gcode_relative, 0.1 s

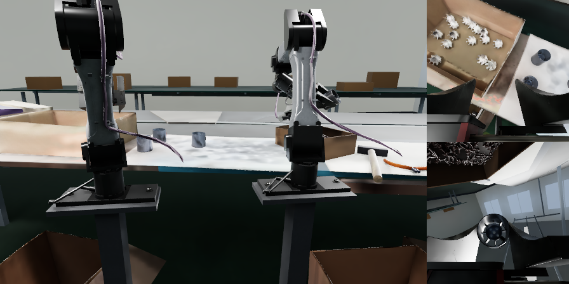R 279 -443 178, -26 -79 -55, 83 -47 29, 54. L 329 320 160, 88 17 -45, 20 -98 0, 83. Camera -565 52 286, 96 -10 -27, -11 -99 0

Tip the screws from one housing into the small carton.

T1 G91 G1 X0.0 Y0.0 Z0.0 A0.0 B0.0 C0.0 S42.8
T2 G91 G1 X0.0 Y0.0 Z0.0 A0.0 B0.0 C0.0 S83.7
